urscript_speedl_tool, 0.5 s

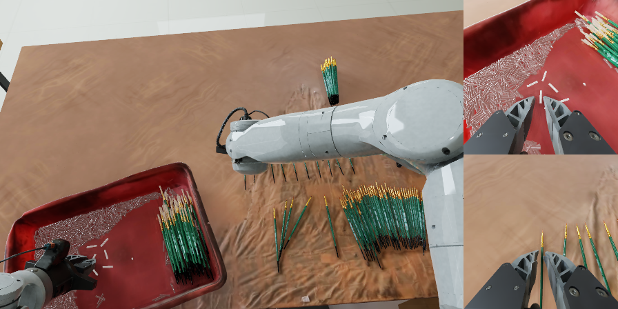R 34 735 447, -1 87 50, 100 0 1, 14. L -331 726 149, 13 87 48, 96 1 -27, 14. Camera 751, 0 86 51, 100 0 0

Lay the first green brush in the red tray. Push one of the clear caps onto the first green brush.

speedl(in_tool([-0.007, 0.000, 0.012, 0.00, 0.00, 0.00]), a=5) # right
rq_move(210) # right
speedl(in_tool([-0.008, 0.001, 0.013, 0.00, 0.00, 0.00]), a=5) # left
rq_move(210) # left
